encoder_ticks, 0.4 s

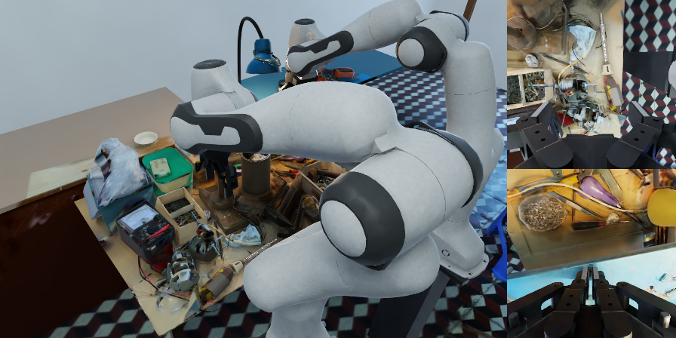R joints 14 21 -9 -102 2 131 150, 679 -240 225, 14 -2 -99, 17 98 0, 4. L joints -1 -41 1 -155 0 113 44, 327 298 304, 1 -1 -100, -100 0 -1, 85. Camera -318 644 931, 64 -45 -62, -57 -82 0
2204,2293,1945,891,2067,3539,3749,4,2037,1577,2056,289,2051,3338,2554,85

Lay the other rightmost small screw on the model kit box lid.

2251,2262,1897,888,2079,3501,3743,0,2037,1577,2056,289,2051,3338,2554,85
